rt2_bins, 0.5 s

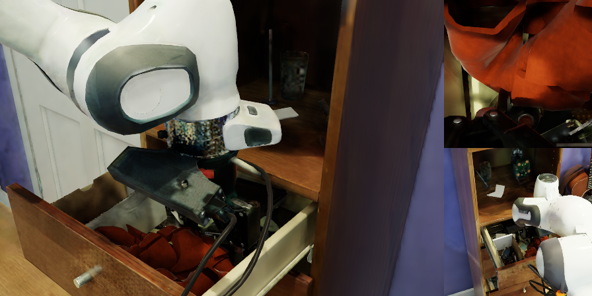R 515 -80 -89, 8 1 -100, -10 99 0, 76. Camera 183 -435 306, 63 64 -45, 71 -70 0

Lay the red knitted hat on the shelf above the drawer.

0 128 128 128 128 128 127 234
